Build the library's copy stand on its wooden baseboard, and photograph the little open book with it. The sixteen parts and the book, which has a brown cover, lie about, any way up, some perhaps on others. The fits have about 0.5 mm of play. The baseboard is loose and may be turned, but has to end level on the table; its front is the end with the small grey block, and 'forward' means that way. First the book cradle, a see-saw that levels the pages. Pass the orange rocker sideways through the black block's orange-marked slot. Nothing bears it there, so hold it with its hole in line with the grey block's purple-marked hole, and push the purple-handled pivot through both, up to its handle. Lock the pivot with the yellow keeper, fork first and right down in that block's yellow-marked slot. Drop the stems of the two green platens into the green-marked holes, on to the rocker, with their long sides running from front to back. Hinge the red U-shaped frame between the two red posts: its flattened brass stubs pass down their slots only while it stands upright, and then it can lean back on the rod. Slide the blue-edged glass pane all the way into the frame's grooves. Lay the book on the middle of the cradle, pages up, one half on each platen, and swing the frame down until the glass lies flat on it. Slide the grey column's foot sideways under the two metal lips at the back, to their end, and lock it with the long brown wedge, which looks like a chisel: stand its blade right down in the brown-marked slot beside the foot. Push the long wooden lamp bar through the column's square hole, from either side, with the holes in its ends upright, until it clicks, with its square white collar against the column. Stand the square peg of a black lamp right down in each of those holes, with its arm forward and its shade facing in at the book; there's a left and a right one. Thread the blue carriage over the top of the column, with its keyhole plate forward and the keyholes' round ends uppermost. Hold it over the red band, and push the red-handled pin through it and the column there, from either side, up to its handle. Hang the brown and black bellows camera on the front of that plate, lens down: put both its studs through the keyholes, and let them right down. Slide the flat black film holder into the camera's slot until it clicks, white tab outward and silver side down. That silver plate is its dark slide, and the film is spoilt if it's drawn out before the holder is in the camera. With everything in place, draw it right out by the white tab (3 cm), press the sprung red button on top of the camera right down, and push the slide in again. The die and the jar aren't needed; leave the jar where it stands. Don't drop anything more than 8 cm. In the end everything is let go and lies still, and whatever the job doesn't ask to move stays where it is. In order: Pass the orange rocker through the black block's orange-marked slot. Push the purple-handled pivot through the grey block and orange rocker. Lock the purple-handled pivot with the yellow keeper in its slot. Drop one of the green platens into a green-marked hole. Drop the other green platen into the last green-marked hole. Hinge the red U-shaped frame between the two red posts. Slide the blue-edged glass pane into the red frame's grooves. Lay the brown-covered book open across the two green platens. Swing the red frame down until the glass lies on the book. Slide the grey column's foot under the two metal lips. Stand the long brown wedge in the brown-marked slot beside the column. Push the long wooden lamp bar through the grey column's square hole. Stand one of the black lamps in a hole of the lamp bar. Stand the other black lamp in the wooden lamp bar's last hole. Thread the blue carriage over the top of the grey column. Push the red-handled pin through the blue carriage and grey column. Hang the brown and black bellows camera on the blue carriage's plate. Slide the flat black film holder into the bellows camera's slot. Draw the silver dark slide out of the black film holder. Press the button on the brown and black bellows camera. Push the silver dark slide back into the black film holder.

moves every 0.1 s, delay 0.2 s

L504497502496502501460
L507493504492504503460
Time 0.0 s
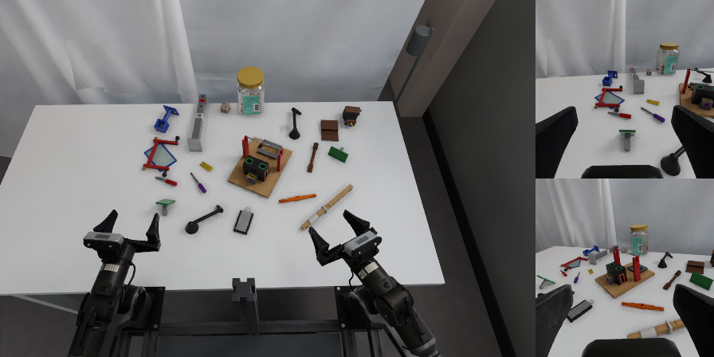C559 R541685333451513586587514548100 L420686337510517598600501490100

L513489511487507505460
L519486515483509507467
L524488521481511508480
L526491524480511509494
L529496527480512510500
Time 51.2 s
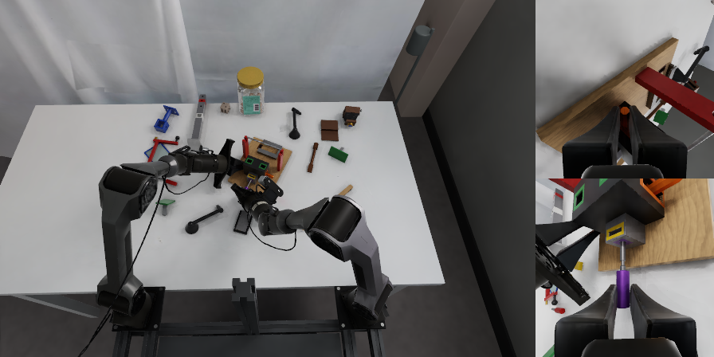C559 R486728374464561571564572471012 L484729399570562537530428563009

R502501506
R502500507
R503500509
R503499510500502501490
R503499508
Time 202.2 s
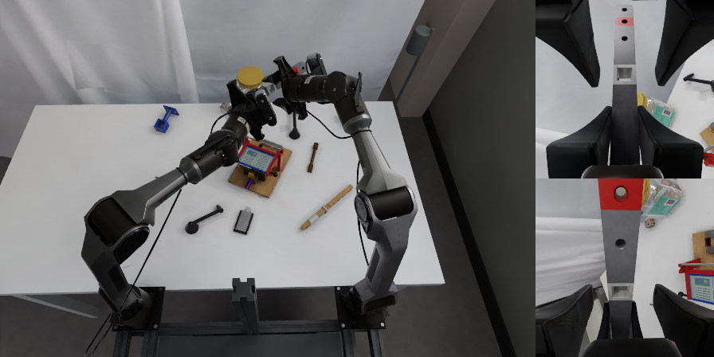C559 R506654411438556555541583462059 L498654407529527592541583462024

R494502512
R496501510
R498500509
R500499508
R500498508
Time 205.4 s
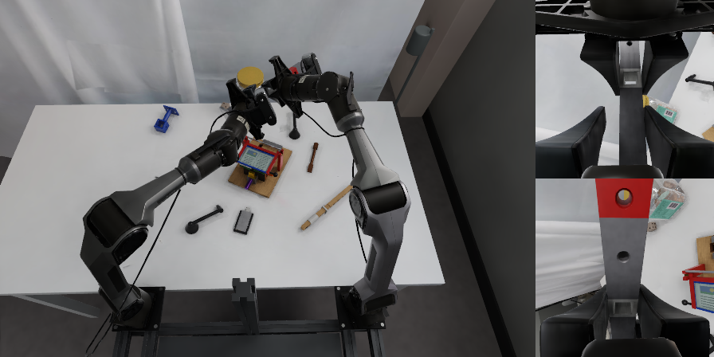C559 R504657415439556556541583463024 L498652407529526592541583463039

R500496498 L498502495
R500496499 L496500488
R500497499 L494498476499500499500
R499498499 L491495467499500498500
R505502503502502497490 L499499462495502493500
R511506507504504494490 L507505460492504489500
R513508509504504494490 L509508468492504489500
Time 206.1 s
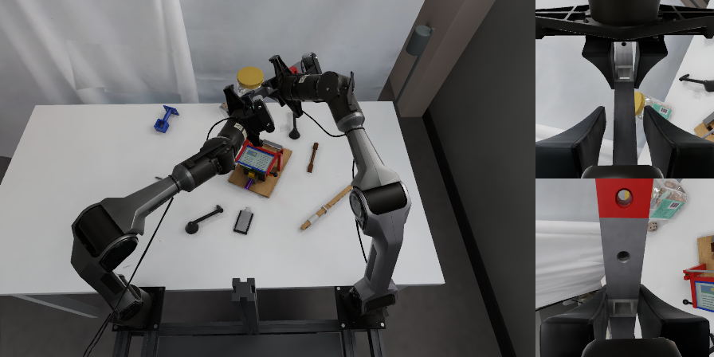C559 R504656415439555556541583463024 L497651399530527591542582462039

R522514516506507489490 L506516468488505488500
R529519521508508484490 L502521466485505487500
R526516518507507486490 L502517472488505489500
R526515517508506486490 L495520474488504490500
R526514517509506486490 L487524474487504491500
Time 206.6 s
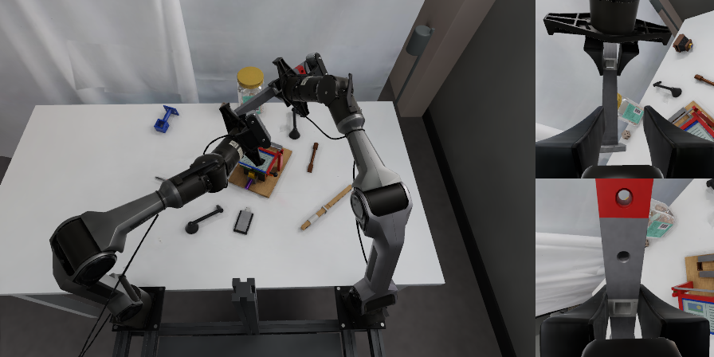C559 R510660419449558563549580466024 L498655386539534586551570449039

R526513517509506486490 L484524475486503491500
R526511517510505485490 L481525476486502490500
R526509516510504484490 L477525476487501490500
R525507515510504484490 L477525476488501490500
R525506514511503484490 L475523476489500489500
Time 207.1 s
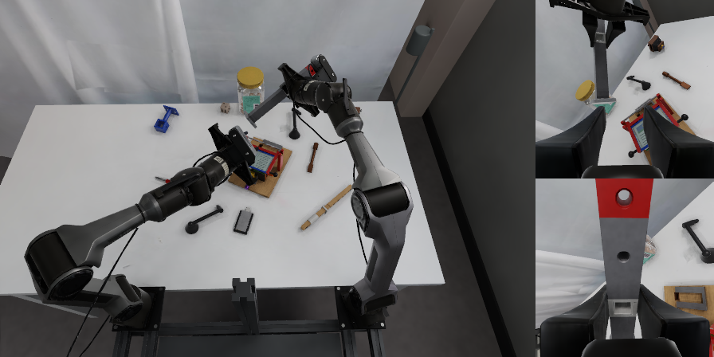C559 R518665424463560571560574470024 L492664376547543577556553436039

R523504513511502484490 L474523476489499488500
R521503512511501485490 L474521478490499488500
R520502512511500484490 L473520478491497487500
R518501511511499483490 L471519478492496486500
R517501510511499484490 L472518480493495486500
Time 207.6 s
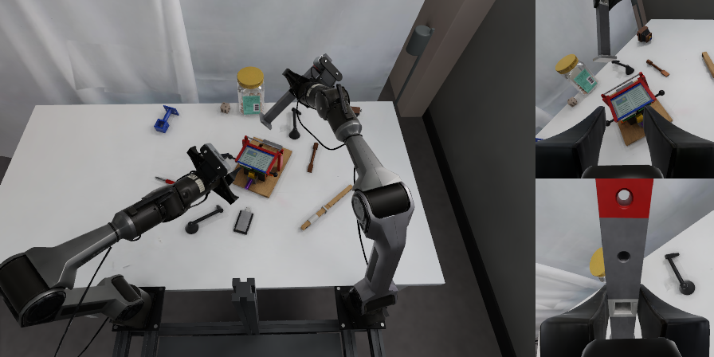C559 R527668428476557579574564476024 L481674366551548571565533431039

R515500509511497484490 L470518481495493485500
R513499509511496483490 L469517482495491484500
R511498508511496484490 L472515484496491485500
R509498507511495483490 L470515486498490486500
R506499507511493483490 L467516487500488486500
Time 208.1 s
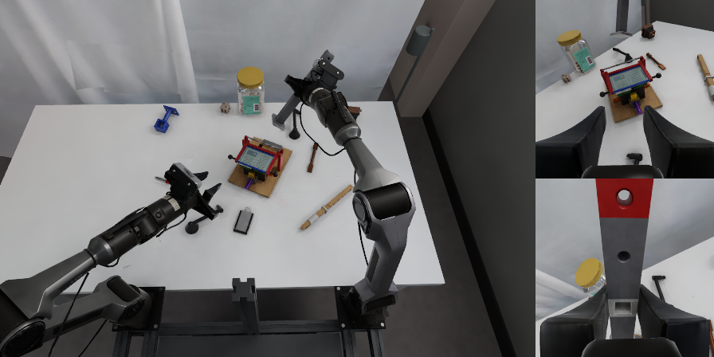C559 R532669430484551584585550485024 L467682358553545572575514436039

R504499506510493485490 L470514489500488488500
R501499505511491483490 L481508493501492492500
R499499505512489481490 L491502498501496496500
R492502503513486480490 L497499500
R486505502512484480490
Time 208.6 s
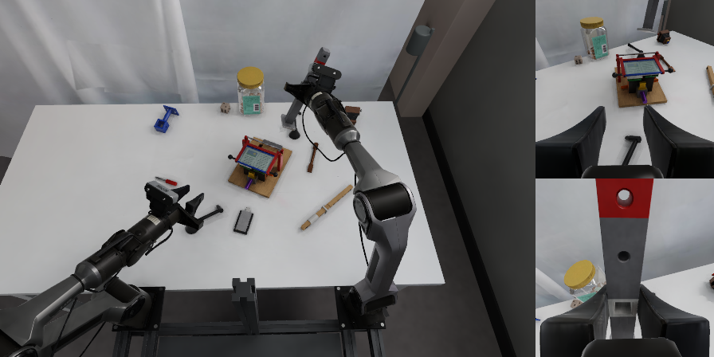C559 R533670432486544589594534498024 L456687354549540578585500447039

R482507501511483481490
R480507500511482482490
R476511499510480483490
R472515498509479483490
R469520497507477485490
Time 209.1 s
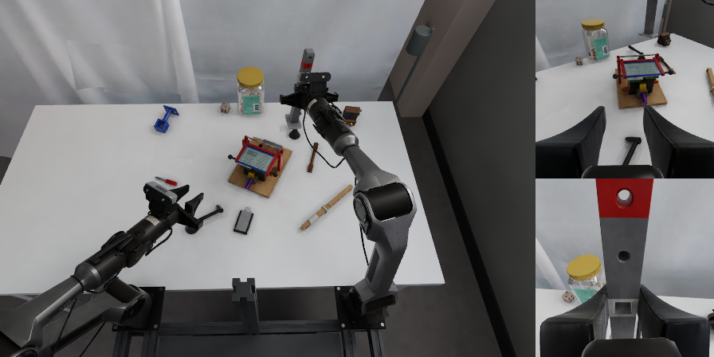C559 R528670432477535591597511521024 L456687354549538578585499447039

R466523496505476486490
R463526494504475489490
R462528493503475490490
R461527495502475494490
R460526497502475496490
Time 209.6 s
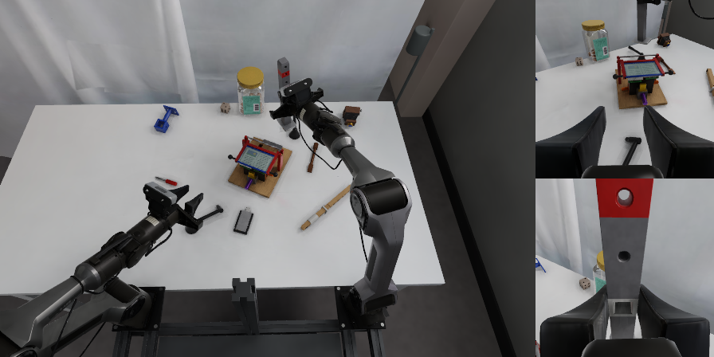C559 R514675430455531584586492550024 L456687353549538578585499447039

R473519498501483498490
R472518501500483501490
R468518504499482504490
R475515503499485503490
R476519500497485503490
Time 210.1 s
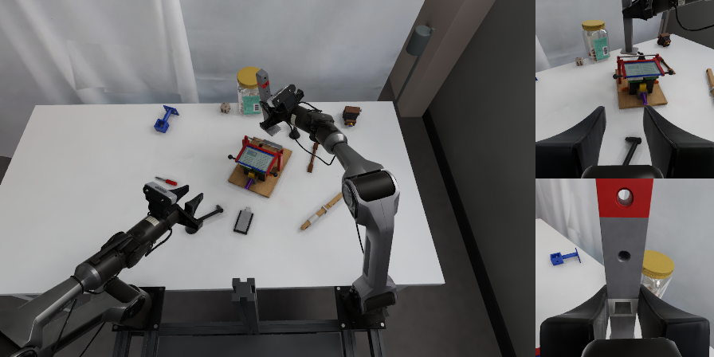C559 R499682429434530569569489572024 L456687353549538578585499447039

R477520500497485503490
R479519500497486503490
R484522498497487502490
R488522497497489502490
R492520496497490501490
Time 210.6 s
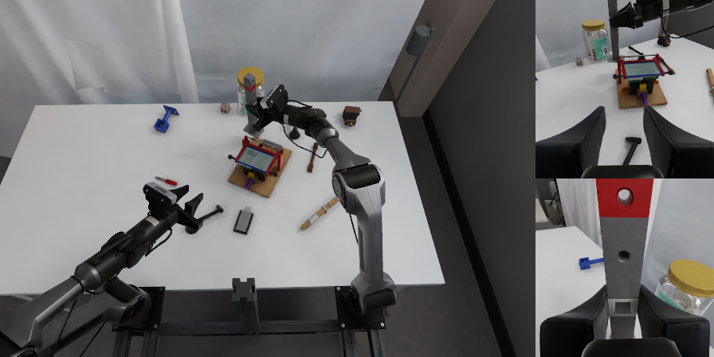C559 R488687430419526553553496584024 L456687353549538578585499447039

R494518497497492501490
R495516497498493500490
R497514498498495500490
R501513498499497500490
R505513498
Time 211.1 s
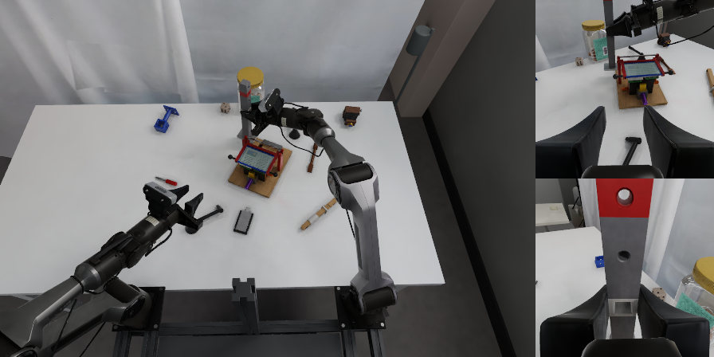C559 R484692428413525542543500590024 L456687353549538578585499447039

R508514499
R507514499
R505511499
R503509499
R502508499
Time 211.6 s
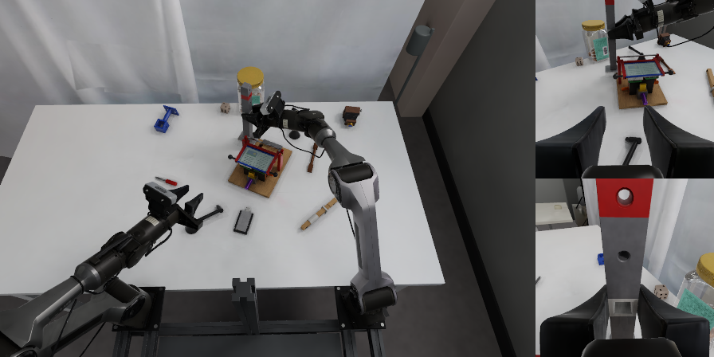C559 R485694427412525540542500591024 L456687353549538578585499447039

R502507499
R502507499
R502506500
R501505500
R501504500
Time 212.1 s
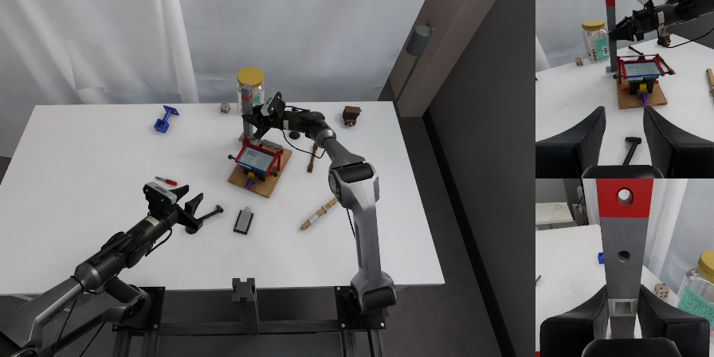C559 R485695427412525540541500591024 L456687353549538578585499447039

R500503500
hold
hold
hold
hold
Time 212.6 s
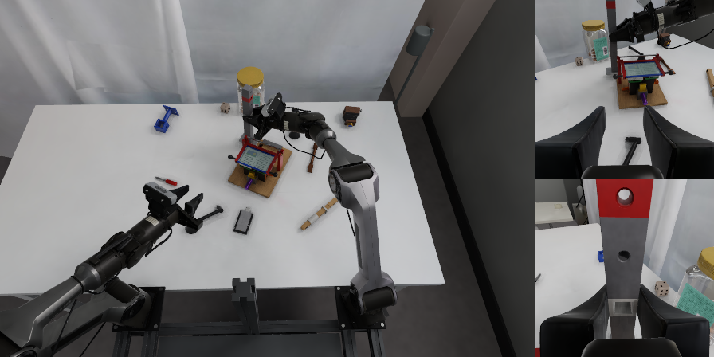C559 R486696427412525540541501591024 L456687353549538578585499447039

hold
R501502499
R503505499500500499490
R504507498
R505508498500499498490
R503505499
R502502500
hold
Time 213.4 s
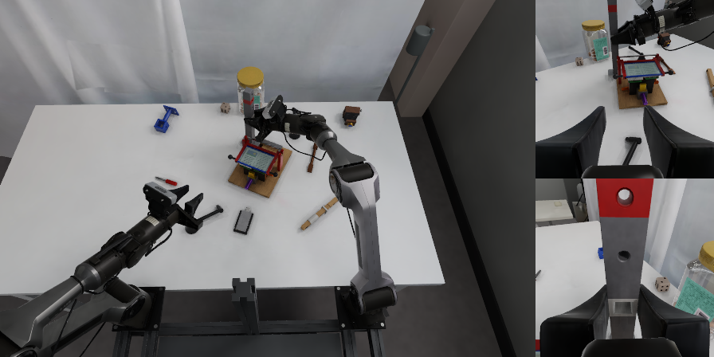C559 R487698426412526540541501591024 L456687353549538578585499447039

hold
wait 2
R498499499
R496498499500500498490
R499497498
R503497498
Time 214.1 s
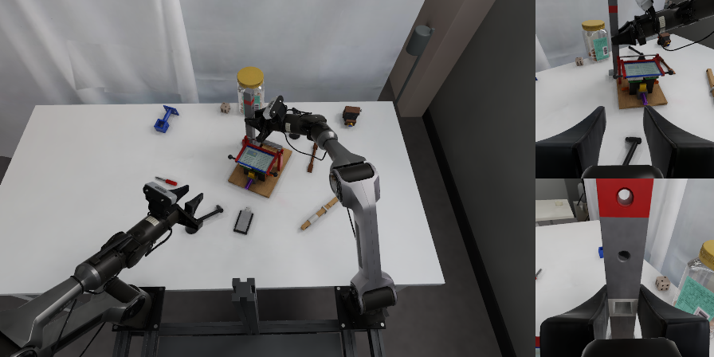C559 R487698426412526539541501591024 L456687353549538578585499447039

R506496498501501500490
R506496498
R508496498
R509496497
R508496497
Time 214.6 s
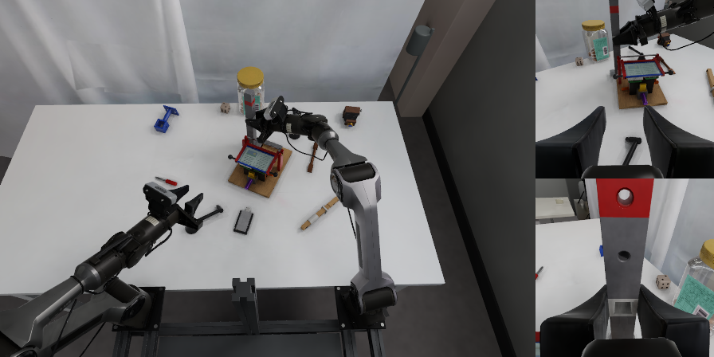C559 R488698425412527539540500592024 L456687353549538578585499447039

R508496497
R508496496
R507496497
R507496496
R507496496
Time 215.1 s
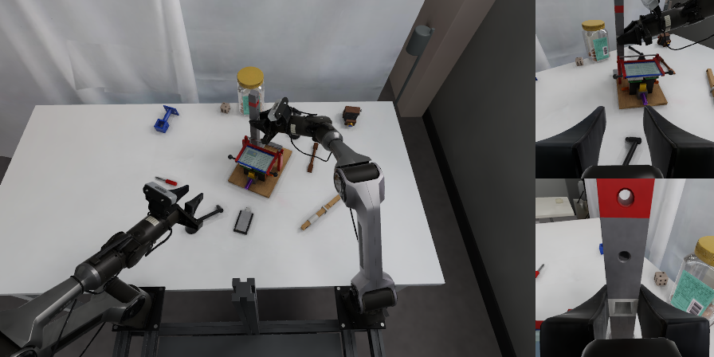C559 R491698424412527539541500591024 L456687353549538578585499447039

R507496497
R507496496
R507496496
R507496496
R507496496
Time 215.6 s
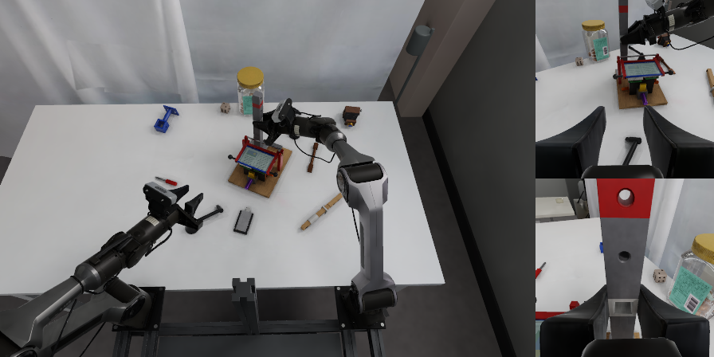C559 R494698423412527539541500591024 L456687353549538578585499447039

R507496496
R506496496
R507496496
R507496496
R506496496
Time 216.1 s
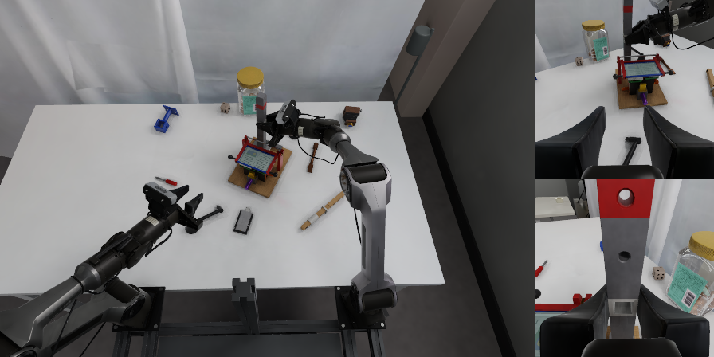C559 R496698422412527539541500591024 L456687353549538578585499447039

R507497496500501500490
R508497495
R507497496
R506497496
R507497495
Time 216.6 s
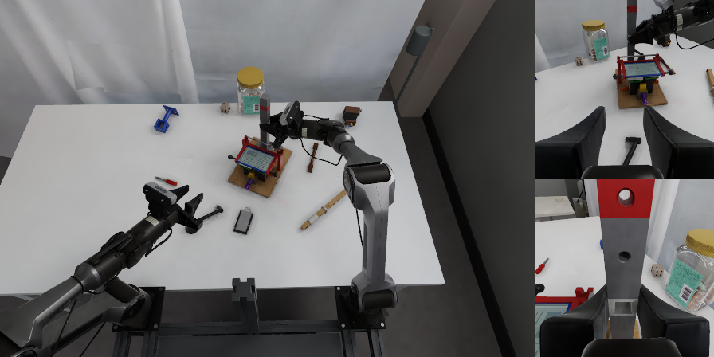C559 R499698421412528539541500591024 L456687353549538578585499447039

R506498495
R507499495500500500490
R507500496
R506501497
R504500497
